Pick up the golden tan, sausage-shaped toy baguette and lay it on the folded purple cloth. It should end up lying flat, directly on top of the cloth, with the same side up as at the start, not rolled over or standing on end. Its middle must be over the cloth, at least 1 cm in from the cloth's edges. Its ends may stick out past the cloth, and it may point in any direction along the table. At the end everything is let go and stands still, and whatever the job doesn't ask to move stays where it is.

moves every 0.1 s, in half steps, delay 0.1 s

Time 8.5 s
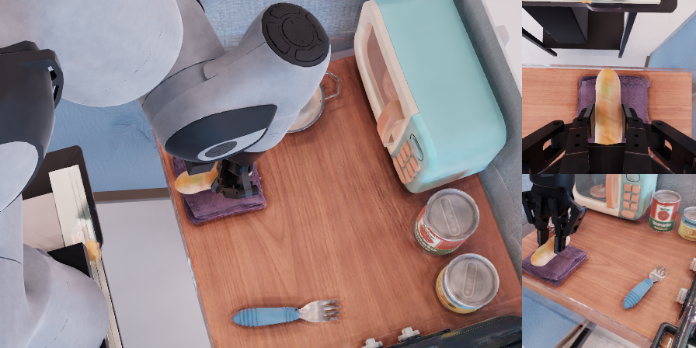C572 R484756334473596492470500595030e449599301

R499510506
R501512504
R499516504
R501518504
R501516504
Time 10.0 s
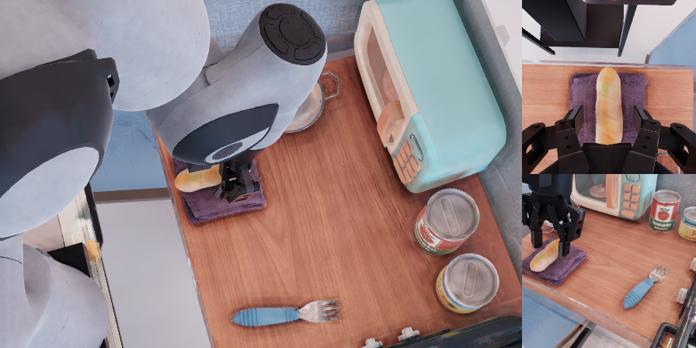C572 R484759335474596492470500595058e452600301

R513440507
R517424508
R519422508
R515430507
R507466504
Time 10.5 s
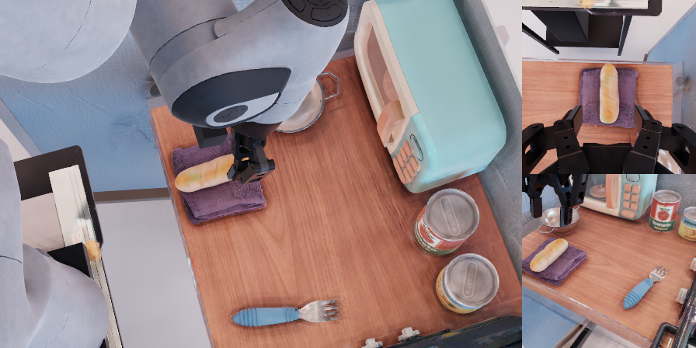C572 R489741337474596492470500595058e435597299

R500490500
R496506499
R500504500
hold
hold
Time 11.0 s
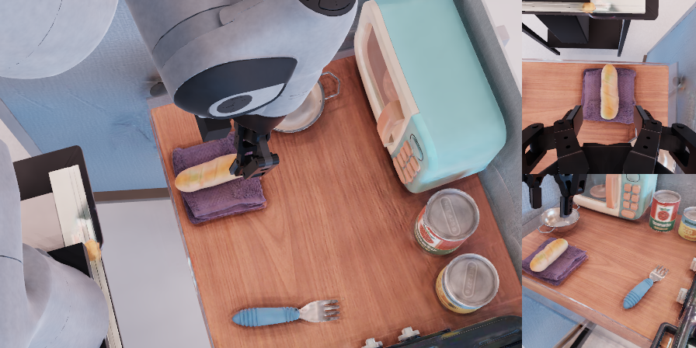C572 R489740337474596492470500595058e432597299

hold
hold
hold
hold
hold
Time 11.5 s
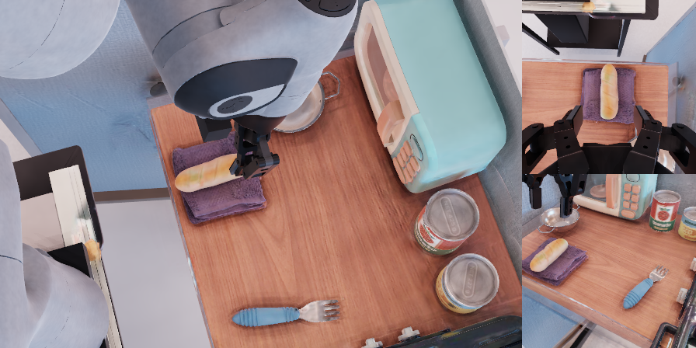C572 R489740337473596492470500595058e432597299

hold
hold
hold
hold
hold
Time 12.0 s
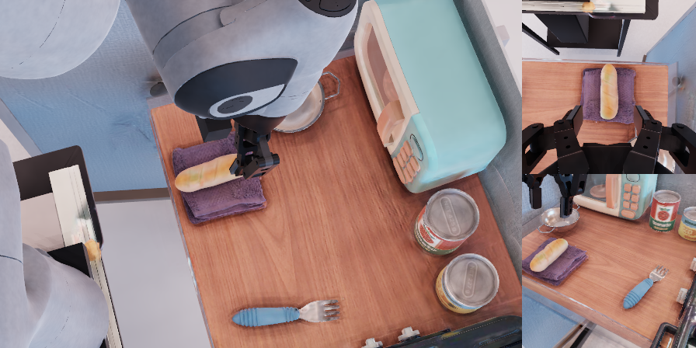C572 R489740337473596492470500595058e432597299

done
